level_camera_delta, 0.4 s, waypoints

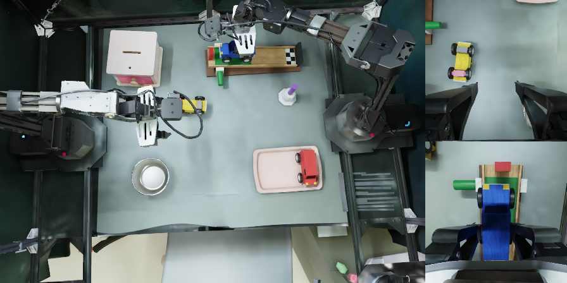R 85 904 466, -10 100 -2, -8 1 100, 36. L -128 838 202, 42 91 2, 6 -1 -100, 51. Camera 1029, 0 98 18, 100 0 0

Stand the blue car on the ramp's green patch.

R495500507502501503464 L500500500500500500501
